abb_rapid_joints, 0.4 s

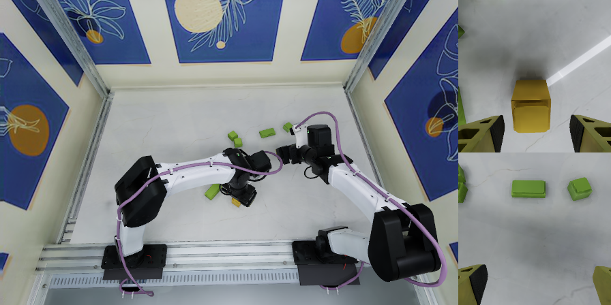R joints 10 71 38 -11 -5 -5, 339 -232 111, 67 20 -71, 28 -96 0, 82. L joints -62 114 86 -58 0 -25, 181 -37 57, 2 -6 -100, -60 -80 3, 50. Camera -112 -6 851, 51 0 -86, -2 -100 -1
T_ROB_R: MoveAbsJ [10.0,71.4,37.7,-11.3,-5.1,-4.5], vmax, fine, tool0;
T_ROB_R: g_MoveTo 82.1;
T_ROB_L: MoveAbsJ [-62.1,113.6,85.7,-58.2,0.2,-24.8], vmax, fine, tool0;
T_ROB_L: g_MoveTo 49.5;

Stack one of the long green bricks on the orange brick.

T_ROB_R: g_MoveTo 82.5;
T_ROB_L: MoveAbsJ [-51.5,110.3,90.5,-65.4,0.6,-17.3], vmax, fine, tool0;
T_ROB_L: g_MoveTo 50.5;
